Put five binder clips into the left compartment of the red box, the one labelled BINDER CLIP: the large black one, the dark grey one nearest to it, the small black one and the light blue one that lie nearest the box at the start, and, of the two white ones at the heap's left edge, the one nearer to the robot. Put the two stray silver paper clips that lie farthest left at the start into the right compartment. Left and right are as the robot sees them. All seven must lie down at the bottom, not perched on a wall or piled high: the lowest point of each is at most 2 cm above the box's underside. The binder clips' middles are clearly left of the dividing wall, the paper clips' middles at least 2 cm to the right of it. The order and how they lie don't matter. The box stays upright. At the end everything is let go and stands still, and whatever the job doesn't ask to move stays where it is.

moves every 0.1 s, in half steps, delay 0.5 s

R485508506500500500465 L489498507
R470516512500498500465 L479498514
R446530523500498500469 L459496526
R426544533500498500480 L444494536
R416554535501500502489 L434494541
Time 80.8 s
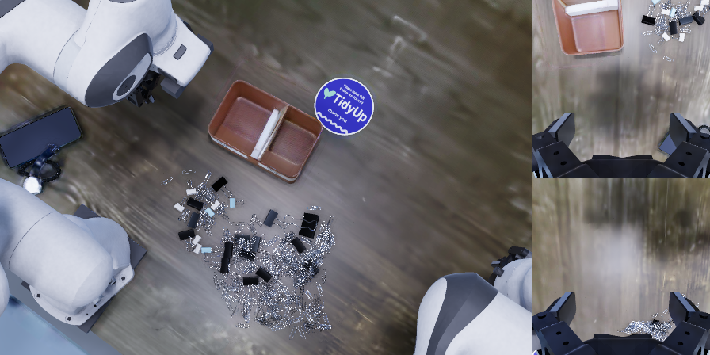C580 R584738246500600499444499417085e519653148 L457738334498600500444499417085e392653236

R414560536502500501500 L433494541
R414562536 L433494541
R414562536502500501500 L432494539
R414562536 L433494541
R413564536 L431494542
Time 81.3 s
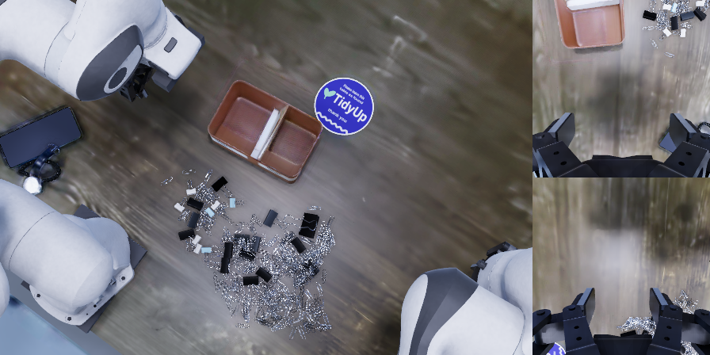C580 R578741249500600499446499416050e519653147 L453737337499600500445499417085e391653236

R413564538501500502500 L431496542
R413564538 L431498544
R413564538 L431498544497504505500
R414564536499500502500 L434500545497504505500
R414564536 L434500545495502505500
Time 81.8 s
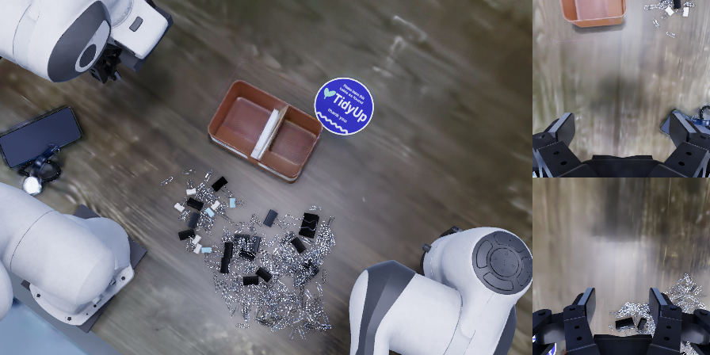C580 R563749255501600499448500415050e520652148 L442736344500600501445501417085e391653236

R413564536 L432500548495502505500
R413564538499502504500 L432500548495502505500
R411562539499500504500 L448502537495504505500
R412560541 L467504524497504503500
R410558543 L481506514497504505500
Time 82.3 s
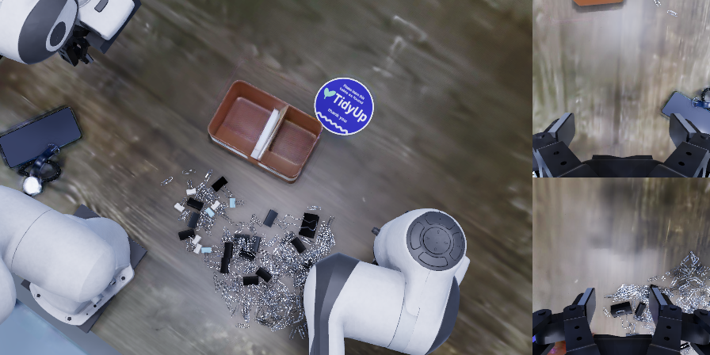C580 R548758262502600500449501414050e523650154 L431734350500600502445501417085e392653237

R407558546499500504500 L488506508497504505500
R407560546 L489506507497502505500
R406560544 L489506507
R410564543497500505500 L489506507
R413568545 L491504505
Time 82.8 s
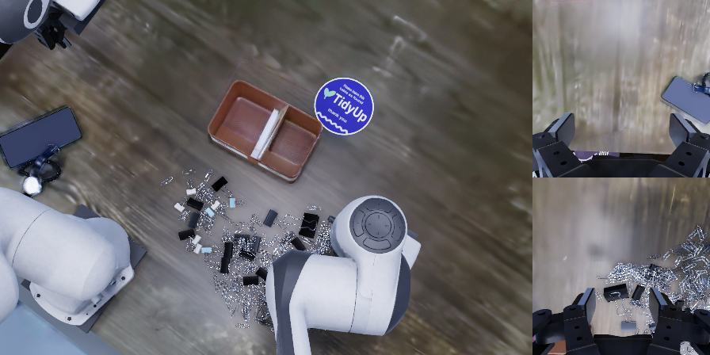C580 R533767267502600500451501413050e525647163 L422733356500600501445501417085e393651240

R417570544 L495502504
R424582540497498503500
R431590537
R441592533 L501498498
R455576527497500505500 L501498496
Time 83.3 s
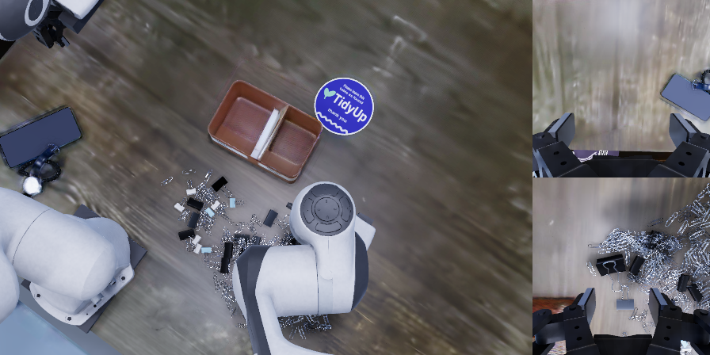C580 R518775274501600501452501412050e527646177 L421734357498600501444500417085e394651241

R466570520497502505500 L501498496
R475562515 L501498496
R483558513 L501498496
R487554512 L501498496
R488548509 L501498496
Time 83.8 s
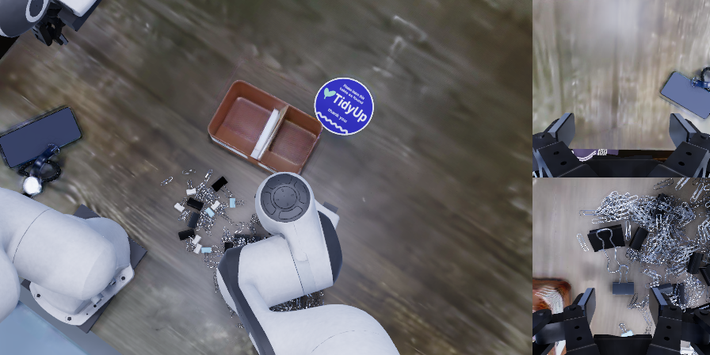C580 R507787279502600501455502411050e532648195 L421734357498600500444499417085e394650242

R488542508 L499498496
R488536508
R488534508
R489532507
R489532507
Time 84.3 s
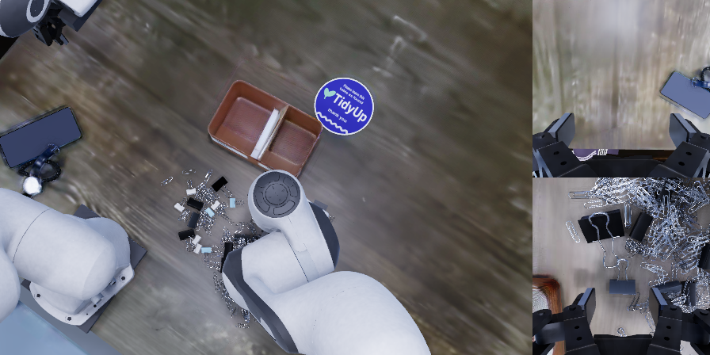C580 R504796281501600500454501411050e536651206 L421734357497600500444499417085e395650242

R491528506
R493522506
R493518506
R495514505
R495512504
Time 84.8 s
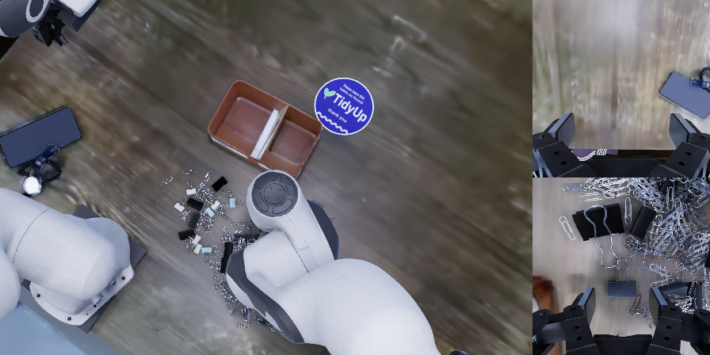C580 R503800281501600500454500411050e537653211 L421734357497600500444499417085e395650242

R495512504
R494512502
R496510501
R499506502
hold
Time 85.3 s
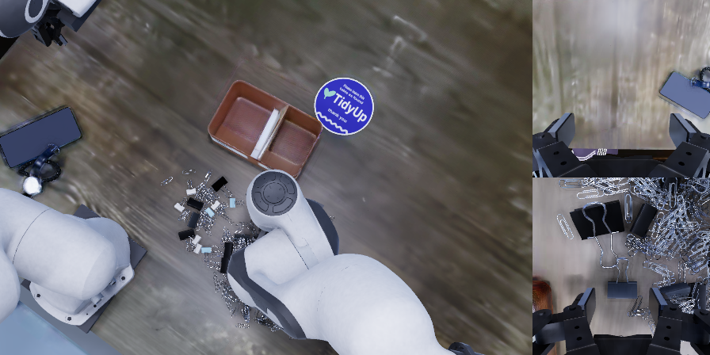C580 R502802282501600500454500411050e537654213 L421734357498600500444499417085e394650241

hold
hold
hold
hold
hold
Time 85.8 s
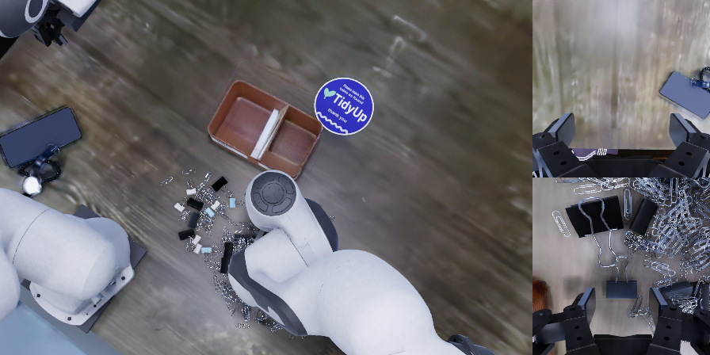C580 R502804282500600500454500411050e537655215 L421734357498600500444499417085e394650241

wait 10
R499506498
R499512498
R498518499
R498524499
R498530499
R496534499
R496532501
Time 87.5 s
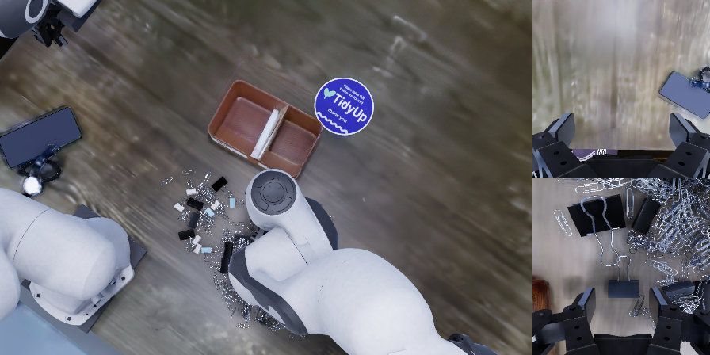C580 R502804282500600500454500411050e537655216 L421734357498600500444499417085e394650241

R496526501
R495520504
R495516505
R495514505
R495514505
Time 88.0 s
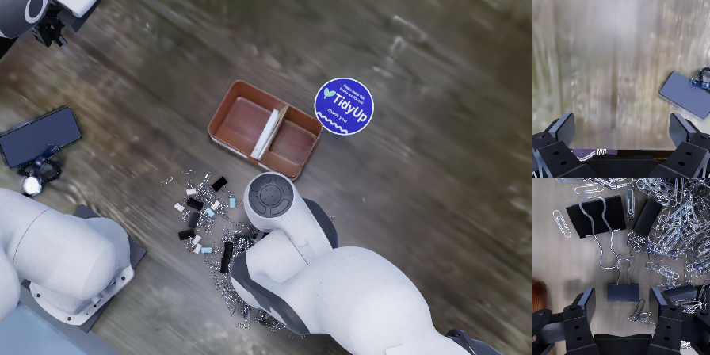C580 R502806282502600500455501411050e537656217 L421734357498600500444499417085e394650241

R495512505
R497510505
R497506505
hold
hold
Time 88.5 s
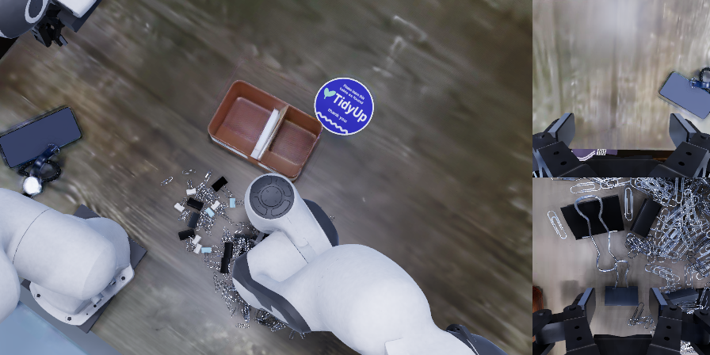C580 R502807281501600500454501411050e537657218 L421734357498600500444499417085e394650241

hold
R501496498
R501496498
R501496498
R501496498
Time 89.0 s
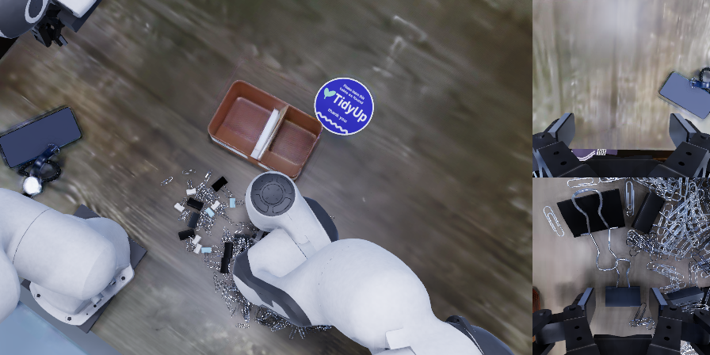C580 R501809282500600500454500411050e538658220 L421734357498600500444499417085e394650241

R501496498
R501496498
R501496498
R501496498
R501496498
R501496498
R501498498
R501498498
R501498496
R501500496
R501500496500500500460
R501500496500502500460
R501500496500502500460
R501500498500500500464
R499500498500500500469
R500500500501500502469
R501500502501500502469
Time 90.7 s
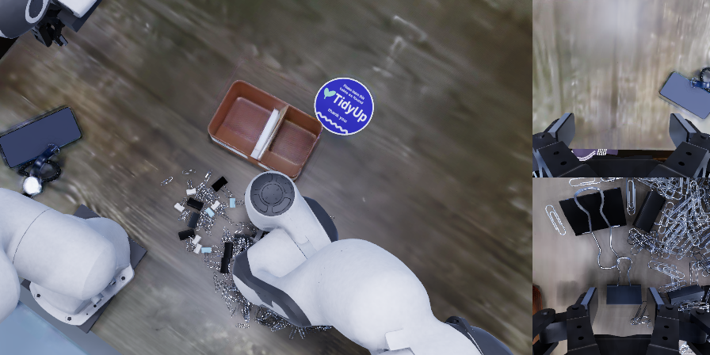C580 R501809282500600500454500411040e538658220 L421734357498600500444499417085e394650242

hold
R499486502
R501472502
R500434500
R501400498
R501372512
R499354527
R492376546
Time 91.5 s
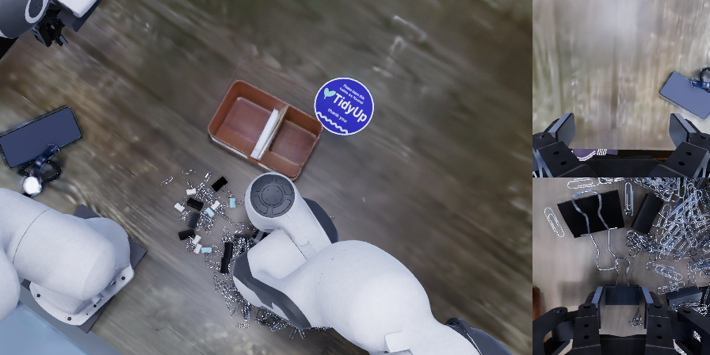C580 R501808282500600500453500412031e537657218 L421734357498600500444499417085e394650242

R480404564
R471432576494496502490
R475466559491498505490
R471484568491498505490
R465498578491498505490
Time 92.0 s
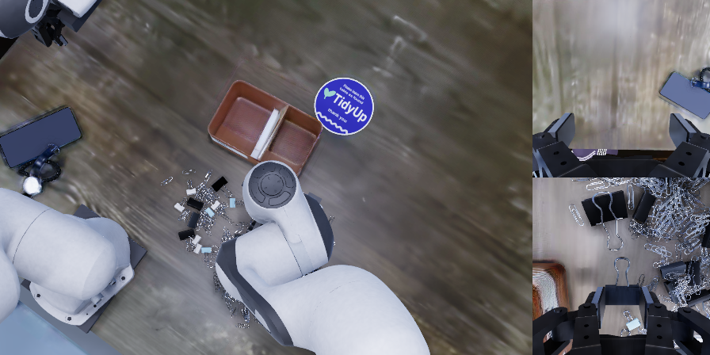C580 R500791285500600502452501413031e535651207 L421734357498600500444499417085e394650242

R459502594491498505490
R464508580490498503490
R464512587490500503490
R465516591492500502490
R462516602492500502490
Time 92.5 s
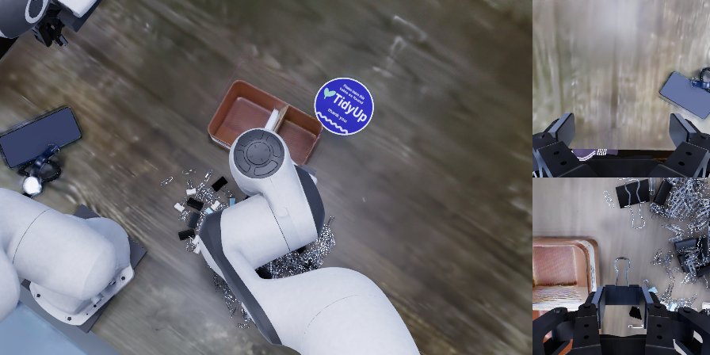C580 R497778296502600504452504412031e534650203 L421734357498600500444499417085e394650242

R469516585494500500490
R469524589494502500490
R470530593494502500490
R466534603494502500490
R473532584494502500490
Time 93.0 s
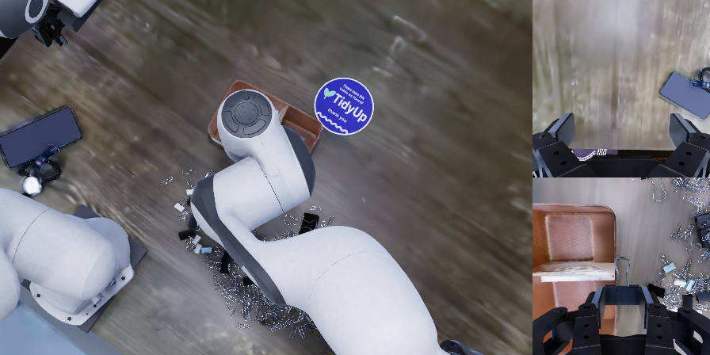C580 R492776309500600503453503412031e536655214 L421734357498600500444499417085e394650242

R476556573494502500490
R482578563493500498490
R485590558493500498490
R487578549493500498490
R490574540
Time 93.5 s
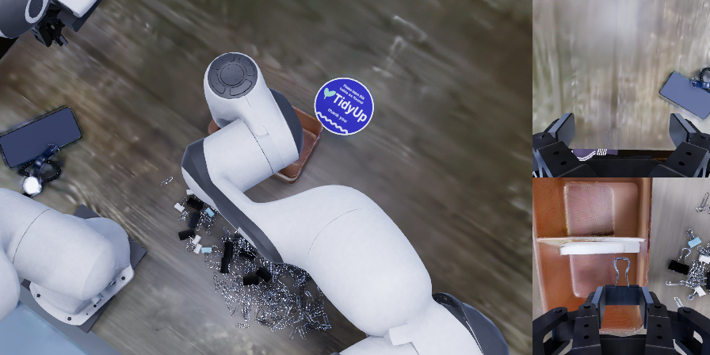C580 R486778322500600503453502412031e536662226 L421734357498600500444499417085e394650242

R496566532
R499560525
R498556523
R498550521
R498544521
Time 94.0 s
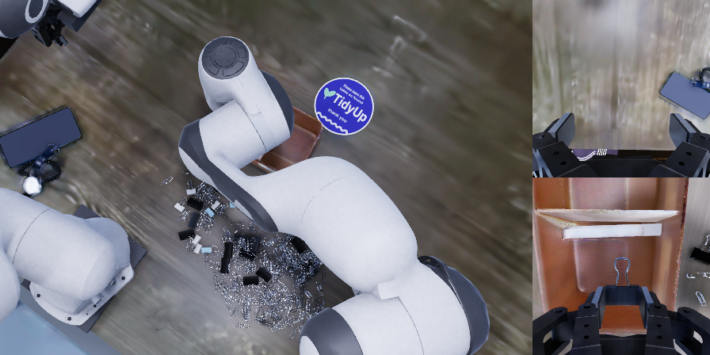C580 R483788330499600501453500412031e535671236 L421734357498600500444499417085e394650242

R498540521
R498536523
R498536523
R498536521
R499532521
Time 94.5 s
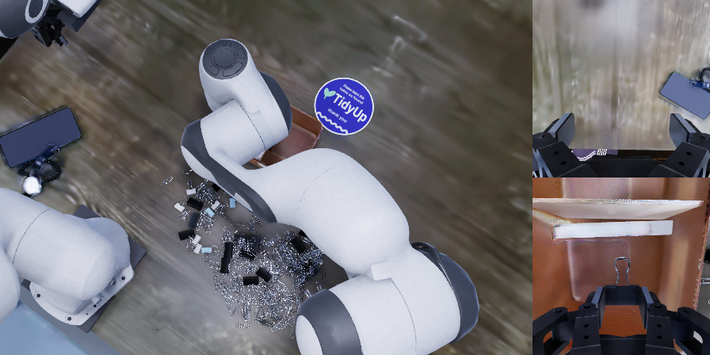C580 R483796331500600499453499412031e534676240 L421734357498600500444499417085e394650242

R499528521
R499522521
R499518521
R499516521
R499518519
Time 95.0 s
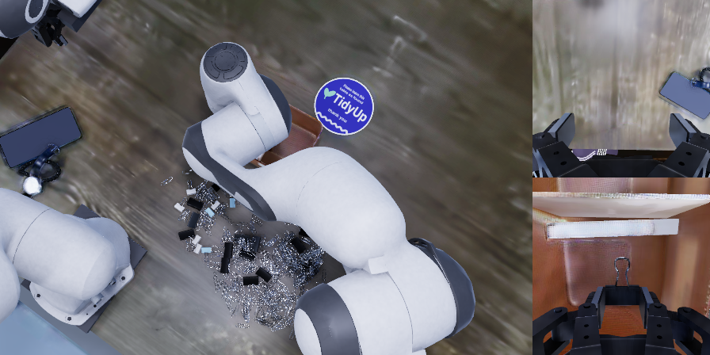C580 R483800331500600499453499412031e534678241 L421734357498600500444499417085e394650242

R498516517
R497514513
R498508507
hold
hold
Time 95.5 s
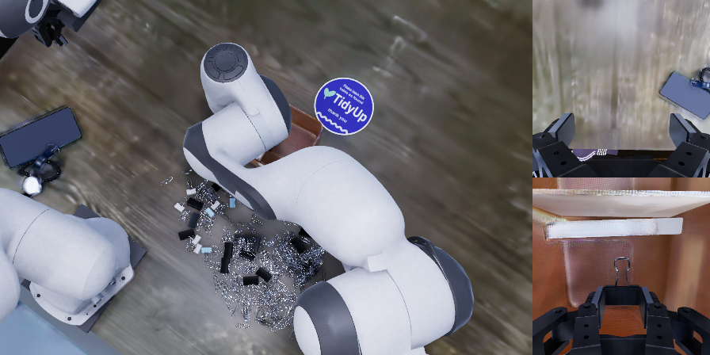C580 R483801332500600499453499412031e533679242 L421734357498600500444499417085e394650242

R501494498
R501494498
R503496495
R503496495
R503496495
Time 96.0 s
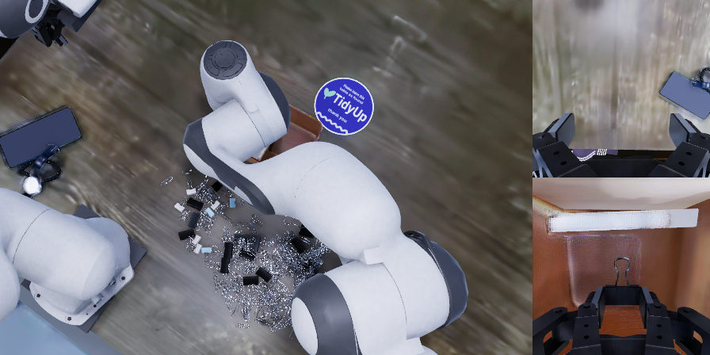C580 R483803334500600499453499412031e533682244 L421734357498600500444499417085e394650242

R503496495
R503496495
R503496495
R503496495
R503496495
R503496495
R502498493
R502498493
R502500493
R501500496
R501502496
hold
R500492500501502502514
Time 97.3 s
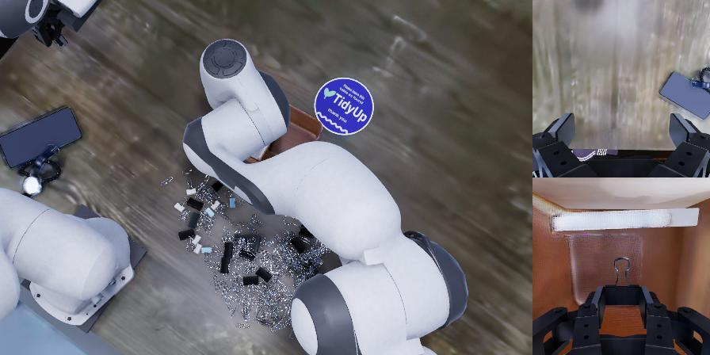C580 R483803334500600500453500412031e533682244 L421734357498600500444499417085e394650242

R500482500501502502508
R501460502501502502508
R500440500501500502507
R508414485
R512396470499498502500
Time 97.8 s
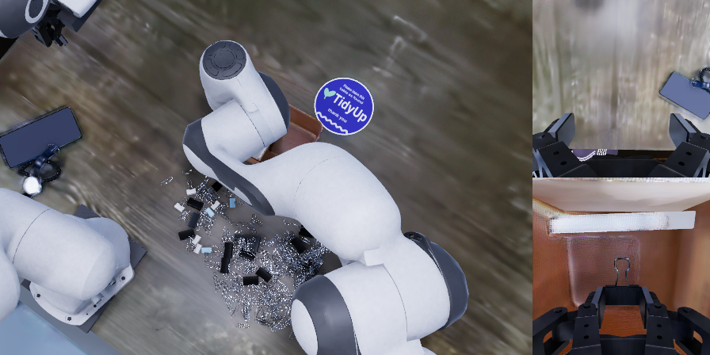C580 R483803333501600499453500412031e533681243 L421734357498600500444499417085e394650242

R526408445497496505500
R540424427497492505500
R551444415495488505500
R539468431495490505500
R539482431498490507500
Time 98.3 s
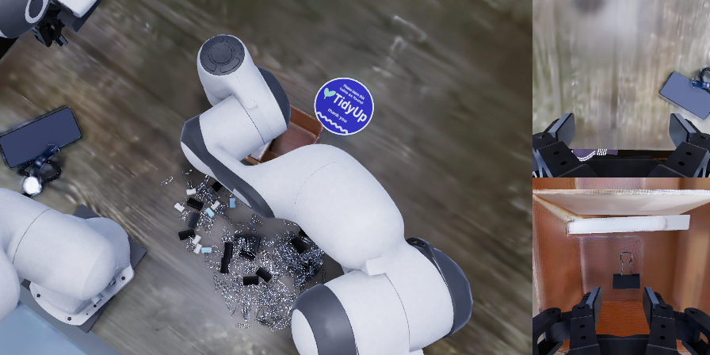C580 R484795334502600501452502412039e533677240 L421734357498600500444499417085e394650242

R536490428498490509500
R540494420500488508500
R529494440500490508500
R533494437502490508500
R534492435503488510500
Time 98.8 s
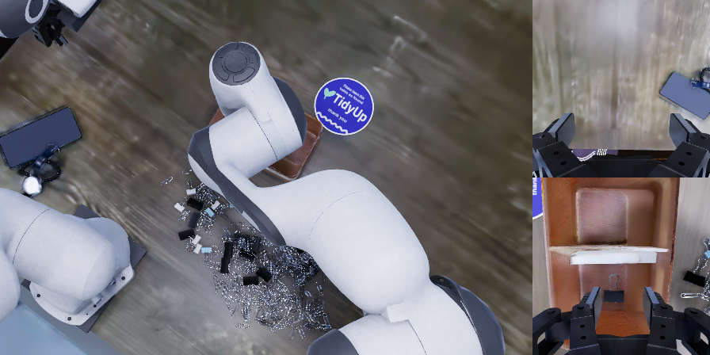C580 R492782324504600500454502411039e536665229 L421734357498600500444499417085e394650242

R540494427505488509500
R532494443504490507500
R536492440504490507500
R535492439504488507500
R541492431504488507500
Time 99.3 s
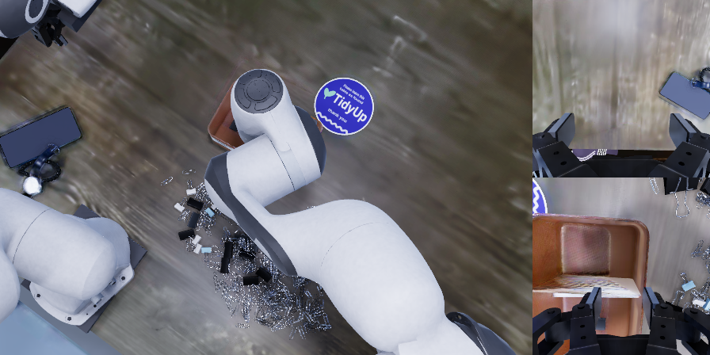C580 R500782312504600498458500409039e538658219 L421734357498600500444499417085e394650242

R531494448506490507500
R535496445506490507500
R536500442506488507500
R542506433506488507500
R530504452505490505500
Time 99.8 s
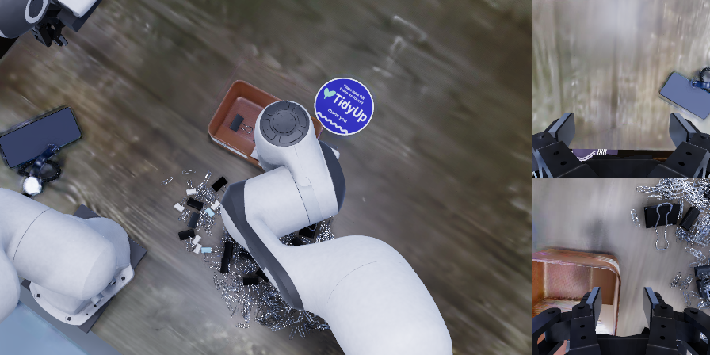C580 R508782300503600497462499408039e537652209 L421734357498600500444499417085e394650242

R530520457505490505500
R527536462507488504500
R525550464506488507500
R520544474506490507500
R513546488504492507500
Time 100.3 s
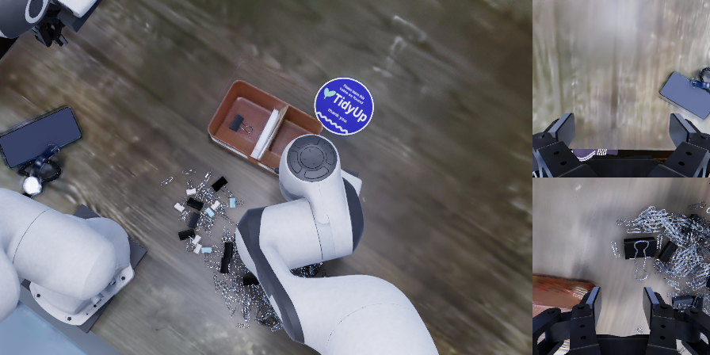C580 R517783287502600497465498406039e535648199 L421734357498600500444499417085e394650242

R505544503506492507500
R499546513505492505500
R496548516504492505500
R495544518504496505500
R493540521502498508500
